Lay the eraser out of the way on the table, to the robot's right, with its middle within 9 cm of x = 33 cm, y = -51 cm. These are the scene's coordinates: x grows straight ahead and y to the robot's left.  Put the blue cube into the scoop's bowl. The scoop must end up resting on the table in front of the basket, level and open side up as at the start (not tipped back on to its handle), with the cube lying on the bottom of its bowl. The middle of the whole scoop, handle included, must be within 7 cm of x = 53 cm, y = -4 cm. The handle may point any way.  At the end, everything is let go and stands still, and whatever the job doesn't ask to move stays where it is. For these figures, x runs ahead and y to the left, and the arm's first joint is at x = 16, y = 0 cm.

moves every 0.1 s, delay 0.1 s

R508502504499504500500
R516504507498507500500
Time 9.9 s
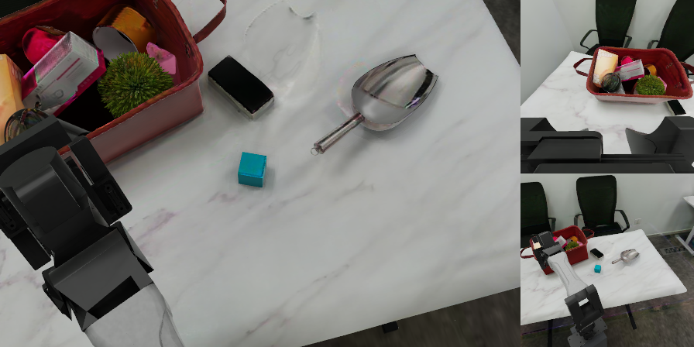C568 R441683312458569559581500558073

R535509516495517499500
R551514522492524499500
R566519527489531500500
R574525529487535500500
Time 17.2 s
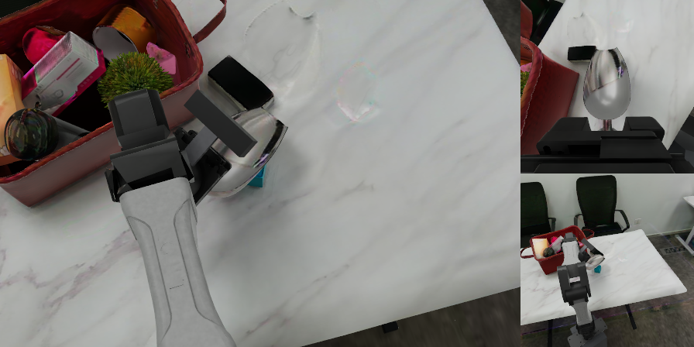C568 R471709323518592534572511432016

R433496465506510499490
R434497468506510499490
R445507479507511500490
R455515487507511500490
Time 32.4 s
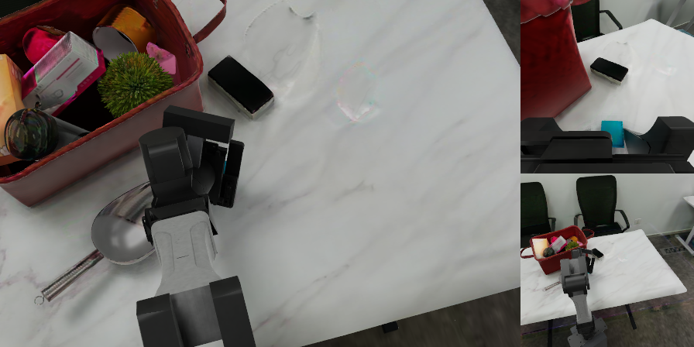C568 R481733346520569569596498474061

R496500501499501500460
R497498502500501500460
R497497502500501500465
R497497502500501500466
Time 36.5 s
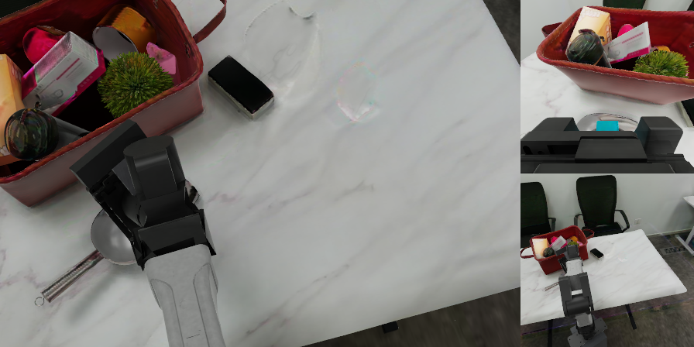C568 R454715326450570552572499570036

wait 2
R500508501
R499516502
R498526504
R497532507
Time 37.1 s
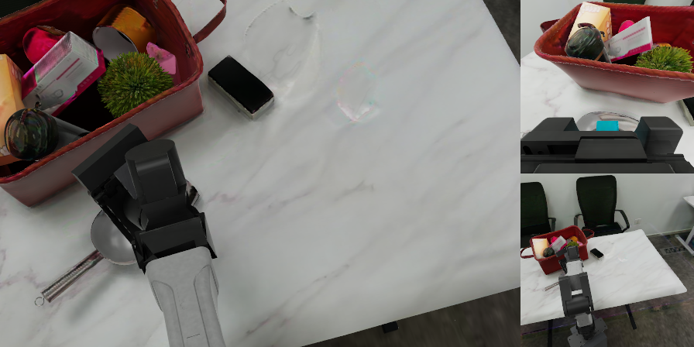C568 R454717325450570551572500570036

R497529507
R497522507
R497513507504500501490
R497510508505500501490
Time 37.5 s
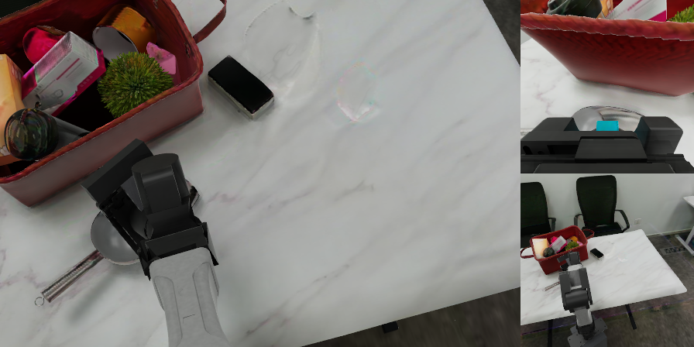C568 R455728324451572549572501570036

R497507507504500501490
R498504506
R498501506
R498499506
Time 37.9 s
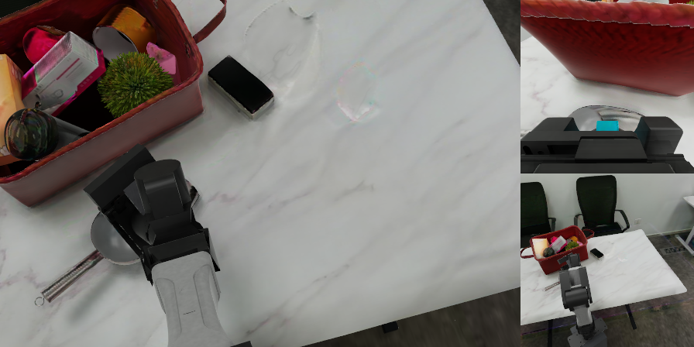C568 R455730324450570551572500570036

R498500504
R498501503
R498501503
R499501502
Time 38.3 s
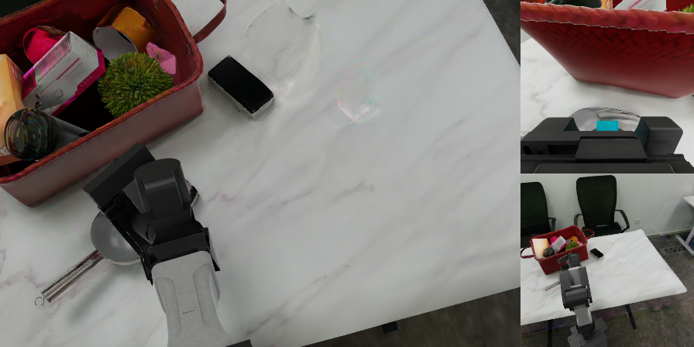C568 R454730325450570552572499570036

hold
hold
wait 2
R500499501500501500520
R500499501500501500520
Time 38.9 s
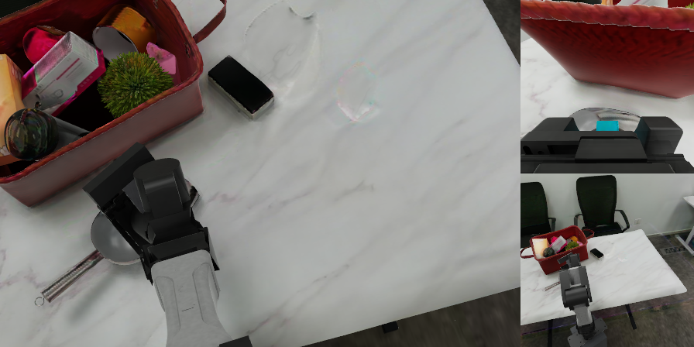C568 R454730326450570552571499570036

R500499501500501500520
hold
hold
hold
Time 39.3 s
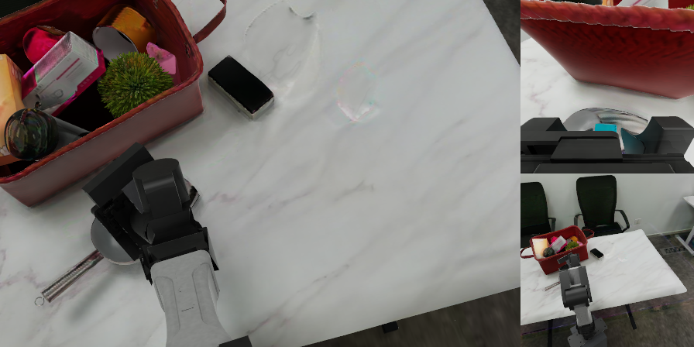C568 R454730326450570552571499570055

hold
hold
R500491500
R499483500
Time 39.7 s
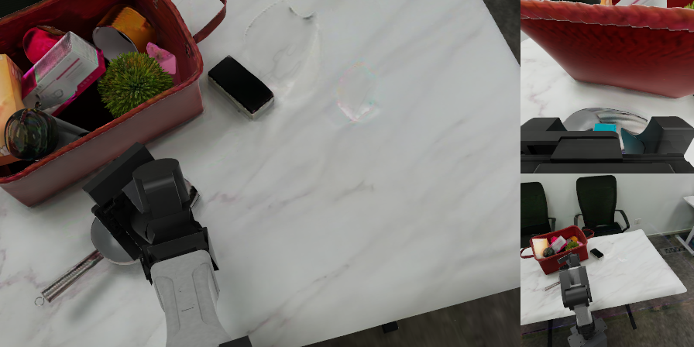C568 R454730326451570552572499570055

R502464502
R504449502
R519448512502499501500
R534459519501498502500
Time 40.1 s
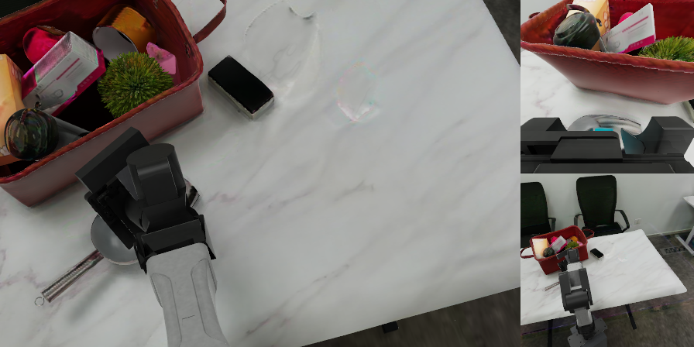C568 R453719329450568554572498569055

R553485527499497502507
R560504531498494503507
R558516533499491504509
R555516535501489506500
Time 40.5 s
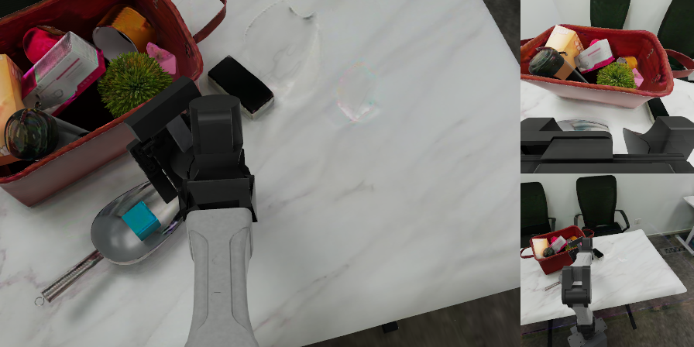C568 R472711343451564559576498565063

R552509539505488507507
R552503543507488507500
R548501541508489506506
R544502536507489506500
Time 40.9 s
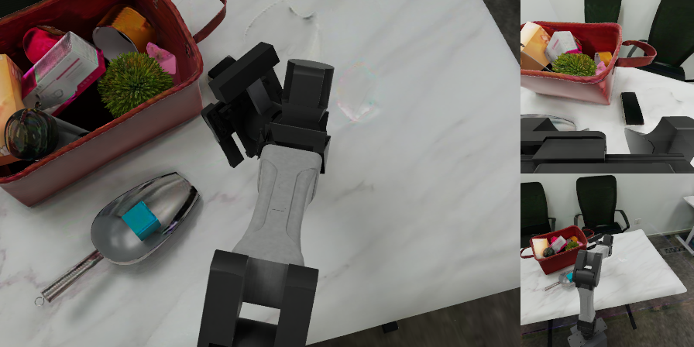C568 R492715360446560559574500568070

R530503523505490506500
R519504514503492506500
R505503501500493505500
R498501497500494504500
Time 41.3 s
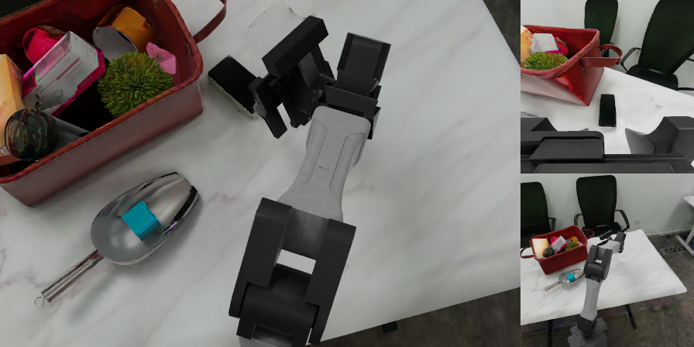C568 R504716371441554560571498571072

R496500495499496503500
R497501495500497503500
R498501496500497502500
R498501496500497502500
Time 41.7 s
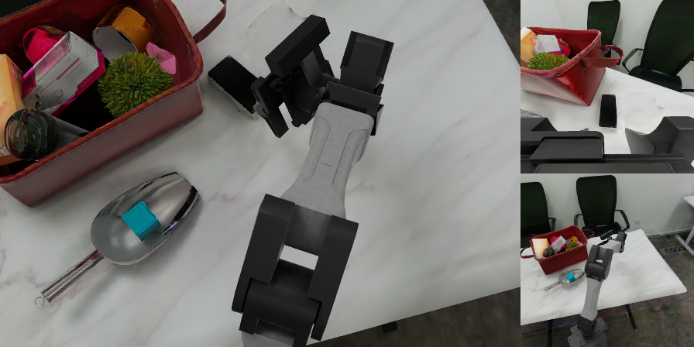C568 R504716371439554558569499573072

R499501496
R500501498
R502501499
hold
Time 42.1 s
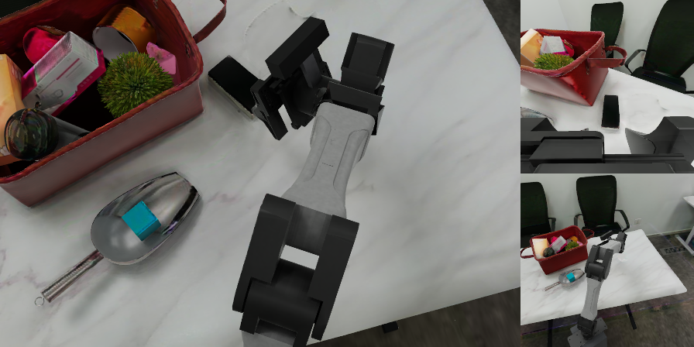C568 R503716370437553557567501574072

hold
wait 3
R498506505
R497512509500502500500
R493522517
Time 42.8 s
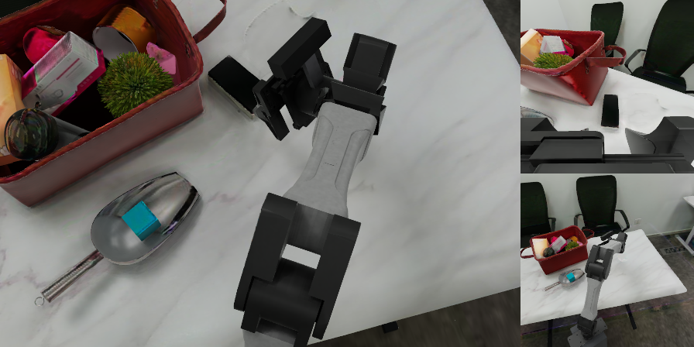C568 R504717370437553557567501574072

R489529523500504500500
R484534526500504499500
R481535526500504499500
R484529522500503499500
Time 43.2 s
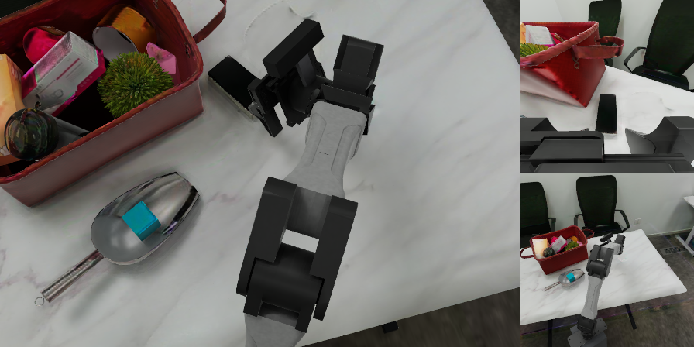C568 R500725376437552557568502574072

R489524517500504498500
R495514511500504498500
R498505507501504498500
R499501504501503498500
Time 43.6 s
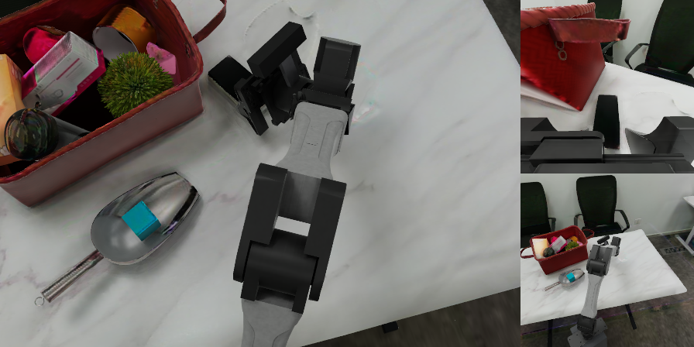C568 R496732380437553557568502573072

R499502502500503499500
R498503500
R498503500
R498504500
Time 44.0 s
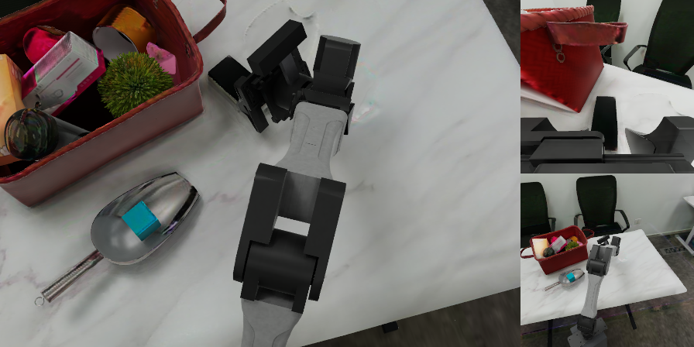C568 R497732381438552558569501573072

R497503499
R498502499
hold
R501497501
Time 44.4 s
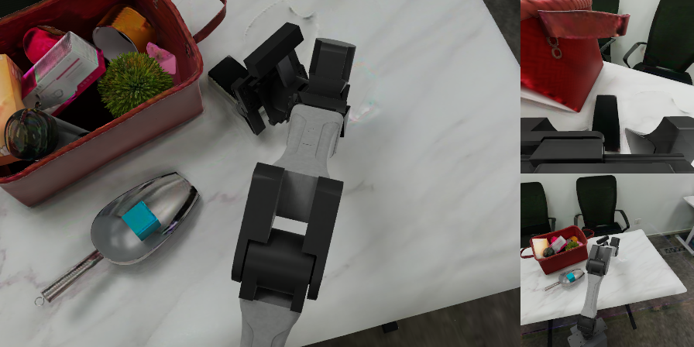C568 R496734380439553558570502571072

R501496501
R500496500
R500496500
R500497500
R500497500501500500460
